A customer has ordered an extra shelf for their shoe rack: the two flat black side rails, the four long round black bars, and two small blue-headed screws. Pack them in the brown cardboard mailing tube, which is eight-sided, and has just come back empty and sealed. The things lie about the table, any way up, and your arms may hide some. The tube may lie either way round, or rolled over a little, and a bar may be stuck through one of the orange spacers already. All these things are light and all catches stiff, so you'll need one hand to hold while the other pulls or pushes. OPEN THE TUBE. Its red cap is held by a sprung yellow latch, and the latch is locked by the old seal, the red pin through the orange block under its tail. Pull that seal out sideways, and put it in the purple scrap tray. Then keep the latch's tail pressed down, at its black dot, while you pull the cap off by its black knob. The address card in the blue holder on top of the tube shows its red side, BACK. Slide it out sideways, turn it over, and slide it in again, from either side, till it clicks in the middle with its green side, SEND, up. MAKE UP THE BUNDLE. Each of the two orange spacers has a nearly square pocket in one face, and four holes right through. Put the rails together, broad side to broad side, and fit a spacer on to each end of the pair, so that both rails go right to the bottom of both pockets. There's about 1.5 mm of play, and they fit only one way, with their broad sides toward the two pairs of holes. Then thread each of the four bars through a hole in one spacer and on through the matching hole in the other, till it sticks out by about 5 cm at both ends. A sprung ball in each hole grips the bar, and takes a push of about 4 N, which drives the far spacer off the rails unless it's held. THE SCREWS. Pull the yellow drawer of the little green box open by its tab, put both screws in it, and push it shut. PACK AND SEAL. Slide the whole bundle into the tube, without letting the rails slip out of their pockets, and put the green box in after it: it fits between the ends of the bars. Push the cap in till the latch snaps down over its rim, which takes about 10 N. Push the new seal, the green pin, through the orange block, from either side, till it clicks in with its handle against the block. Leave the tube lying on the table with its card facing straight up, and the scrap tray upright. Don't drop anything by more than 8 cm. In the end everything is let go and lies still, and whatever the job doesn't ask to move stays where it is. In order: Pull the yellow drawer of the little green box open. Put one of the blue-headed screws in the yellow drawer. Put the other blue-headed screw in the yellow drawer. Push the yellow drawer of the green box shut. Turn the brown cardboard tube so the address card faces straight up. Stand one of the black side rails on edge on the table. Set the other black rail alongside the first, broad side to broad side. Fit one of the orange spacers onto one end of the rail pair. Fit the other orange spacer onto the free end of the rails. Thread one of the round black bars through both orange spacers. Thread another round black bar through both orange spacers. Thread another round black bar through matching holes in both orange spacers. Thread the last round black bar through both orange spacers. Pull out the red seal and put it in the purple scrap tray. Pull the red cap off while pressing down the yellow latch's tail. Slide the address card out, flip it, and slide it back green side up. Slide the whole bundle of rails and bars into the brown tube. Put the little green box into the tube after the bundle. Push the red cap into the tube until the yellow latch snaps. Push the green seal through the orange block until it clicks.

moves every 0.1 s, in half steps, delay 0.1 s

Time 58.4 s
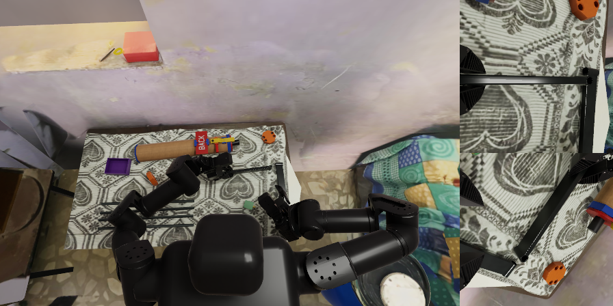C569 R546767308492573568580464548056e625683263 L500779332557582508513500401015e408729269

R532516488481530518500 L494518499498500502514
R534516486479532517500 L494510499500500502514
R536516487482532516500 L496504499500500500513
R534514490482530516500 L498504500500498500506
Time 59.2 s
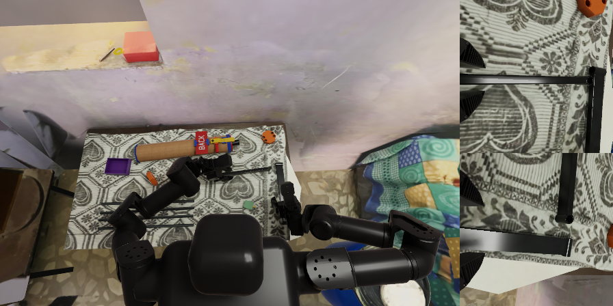C569 R558774302497588547599495515056e630679248 L499781332556582508514500401028e408730268

R519506496491516509500
R514504500495512505500
R508502501498506502500
R504500501
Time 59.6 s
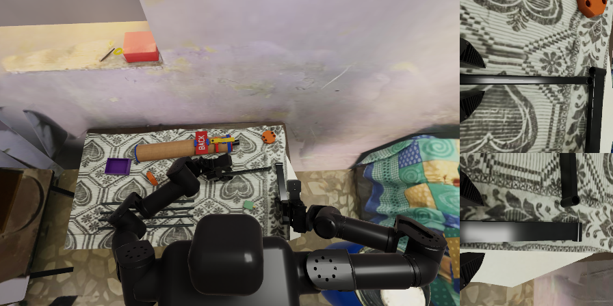C569 R560775302497590543600500507056e630679244 L499782332556582508514500401028e408730268

hold
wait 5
R501514508 L484480498
R500528514 L470458496
R498538516 L473438494490502499500
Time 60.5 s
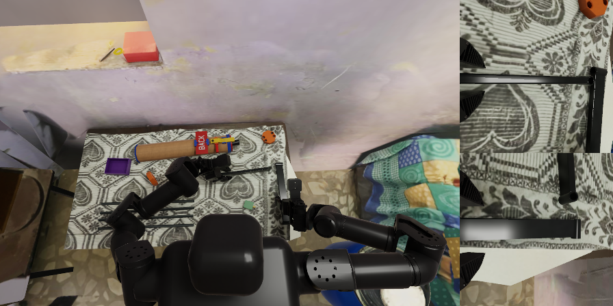C569 R561776304498590544600500506056e630679247 L496778331556582508514499401028e406728269

R498542512 L481428493480504497500
R499532508 L490428499472504496500
R499524504 L498432500468506496500
R498514500500500500461 L504436501466506495500
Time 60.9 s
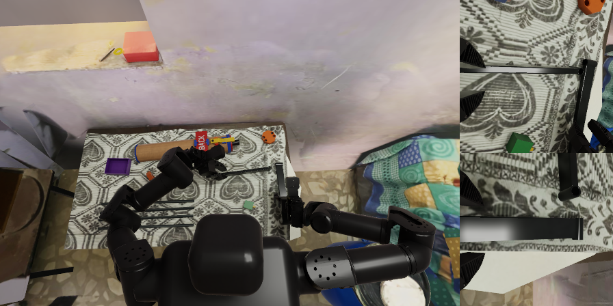C569 R561782307498590544600500506056e628681252 L493765328558580488510478403028e405721276

R499508496500500500461 L502438498466504497500
R497506494498500502470 L502448498472504498500
R499504496498500502484 L504456501478504497500
R499504496498500500484 L502470498484502498500
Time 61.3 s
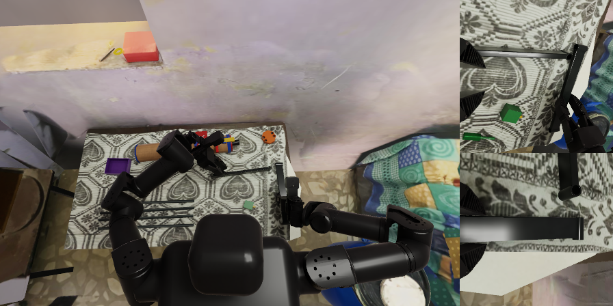C569 R561783307498590544600500506034e628681253 L493755327559575471507459409028e408715284

R499504494498500500484 L502480500490502499500
R499504494 L502490498494502499500
R499504496 L504496501
R499504496
